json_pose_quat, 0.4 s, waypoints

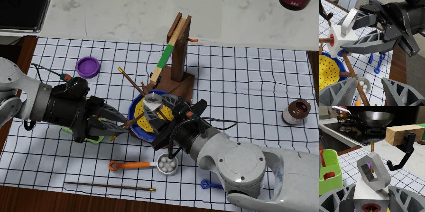R 366 20 205, 65 67 -35, 72 -69 0, 34. L 308 87 215, -1 -87 -50, -88 -23 42, 30. Camera 88 -12 806, 42 3 -91, 8 -100 0
{"right": {"position": [0.366, 0.020, 0.205], "rotation": [0.221, -0.756, -0.323, -0.525], "gripper": 0.034}, "left": {"position": [0.308, 0.087, 0.215], "rotation": [0.433, 0.742, -0.447, 0.251], "gripper": 0.030}}

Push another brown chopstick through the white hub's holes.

{"right": {"position": [0.371, 0.026, 0.199], "rotation": [0.209, -0.763, -0.304, -0.530], "gripper": 0.000}, "left": {"position": [0.308, 0.087, 0.214], "rotation": [0.433, 0.742, -0.447, 0.250]}}
